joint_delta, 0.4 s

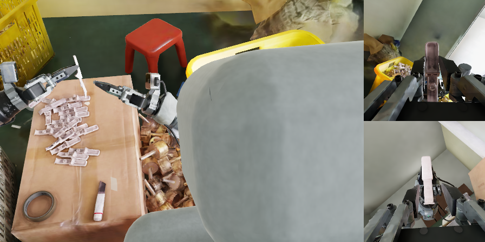R joints -162 -72 94 82 142 31 -59, 478 212 319, 11 84 54, 79 25 -56, 36. L joints 115 4 -68 -92 -116 9 64, 490 261 366, 41 -90 17, -79 -27 55, 20. Camera -83 93 845, 62 -9 -78, -15 -99 0

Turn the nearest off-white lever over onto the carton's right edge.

R519457510476519494512499 L500500500500500500500480
